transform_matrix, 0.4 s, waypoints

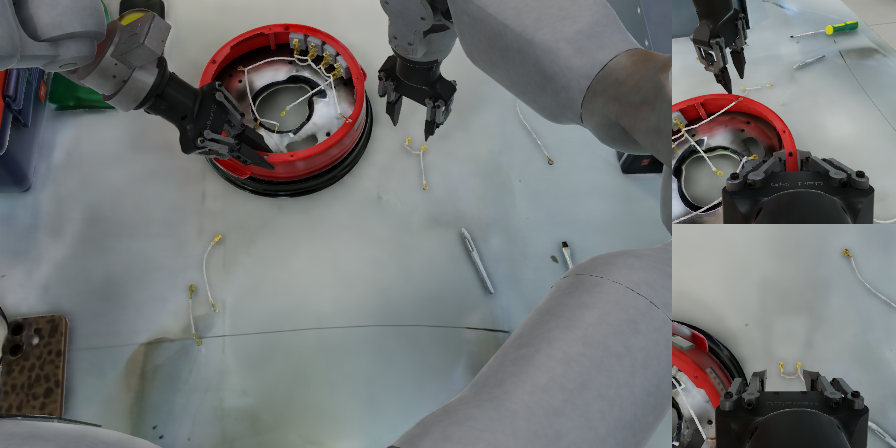R 553 -274 39, 1 -1 -100, -51 -86 1, 44. L 488 -93 69, -14 -69 -71, -98 20 0, 14. Camera 9 -194 904, 42 2 -91, 1 -100 -2
right matrix: 0.859 -0.512 0.008 0.553 -0.512 -0.859 -0.013 -0.274 0.014 0.007 -1.000 0.039; gripper: 0.044
left matrix: -0.139 -0.980 -0.142 0.488 -0.693 0.199 -0.693 -0.093 0.707 0.002 -0.707 0.069; gripper: 0.014

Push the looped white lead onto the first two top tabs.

right matrix: 0.857 -0.516 0.005 0.551 -0.515 -0.857 -0.012 -0.281 0.011 0.008 -1.000 0.030; gripper: 0.042
left matrix: -0.138 -0.981 -0.138 0.487 -0.696 0.195 -0.691 -0.092 0.704 0.001 -0.710 0.066; gripper: 0.000
